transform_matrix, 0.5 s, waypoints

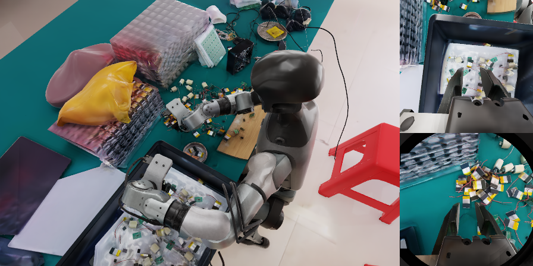R 343 -29 43, 50 -26 -82, -43 -90 2, 27. L 258 231 149, -3 -50 -86, -100 5 0, 30. Camera 62 418 867, 20 -47 -86, -92 -40 0
right matrix: 0.746 -0.434 0.505 0.343 -0.350 -0.901 -0.257 -0.029 0.566 0.015 -0.824 0.043; gripper: 0.027
left matrix: -0.037 -0.999 -0.027 0.258 -0.863 0.045 -0.504 0.231 0.504 0.005 -0.864 0.149; gripper: 0.030

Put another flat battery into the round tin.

right matrix: 0.746 -0.429 0.509 0.340 -0.346 -0.903 -0.254 -0.028 0.569 0.013 -0.822 0.007
left matrix: -0.038 -0.999 -0.028 0.258 -0.863 0.047 -0.504 0.231 0.504 0.005 -0.864 0.149
